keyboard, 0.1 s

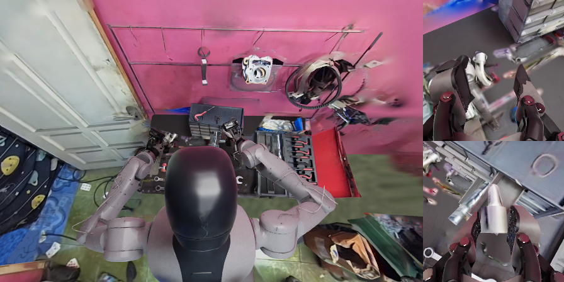R 91 1054 498, -39 63 67, 88 4 48, 34. L -238 1139 508, 43 47 77, 87 0 -48, 50. Camera 1283, 0 91 41, 100 0 0

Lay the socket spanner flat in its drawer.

R> a1 r1 k1 e4 x34 L> x1
